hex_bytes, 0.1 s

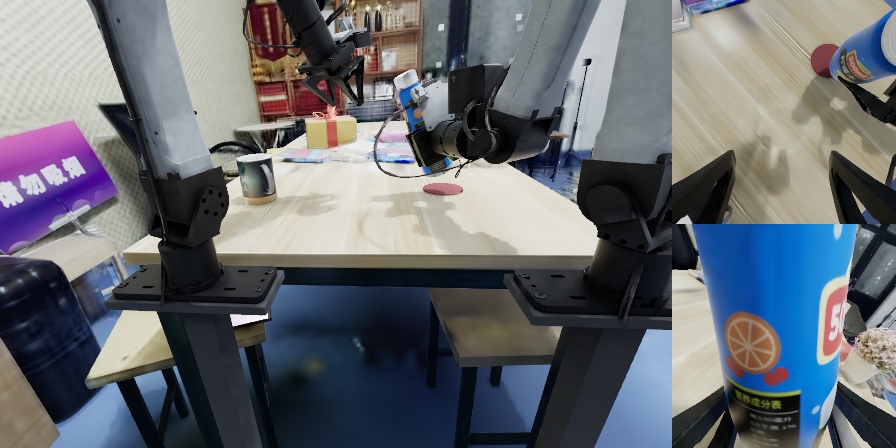R 182 101 650, -9 11 99, 91 -40 12, 62. L 16 17 656, 41 84 35, 65 0 -76, 74. Camera 231, -2 40 92, 100 6 0

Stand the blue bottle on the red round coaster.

7EF83A8407B57CA87BC8179976C80F85380B77631F
